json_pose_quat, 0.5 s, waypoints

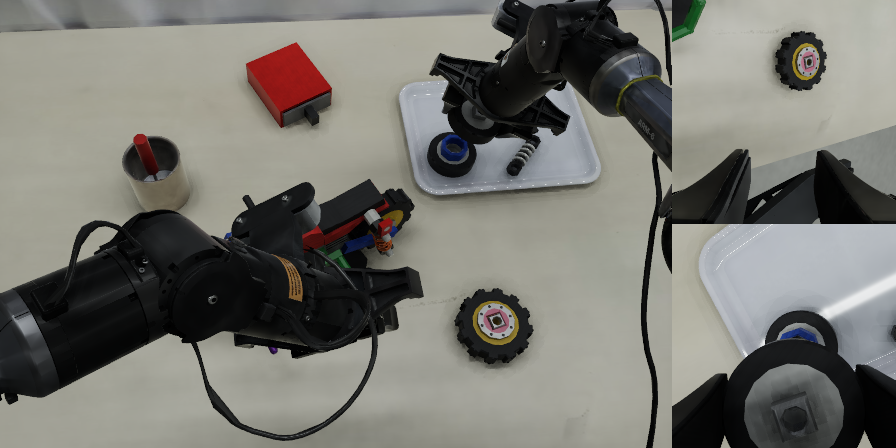R 474 -196 118, 32 12 -94, -36 -90 -24, 66. L 179 -32 211, 13 -57 -81, 3 -82 58, 37. Camera -6 20 737, 47 -5 -88, -4 -100 4
{"right": {"position": [0.474, -0.196, 0.118], "rotation": [0.094, -0.964, 0.202, -0.148], "gripper": 0.066}, "left": {"position": [0.179, -0.032, 0.211], "rotation": [0.301, 0.951, 0.034, 0.057], "gripper": 0.037}}

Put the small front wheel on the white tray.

{"right": {"position": [0.535, -0.248, 0.073], "rotation": [-0.002, -0.975, 0.145, -0.171], "gripper": 0.025}, "left": {"position": [0.178, -0.032, 0.211], "gripper": 0.038}}
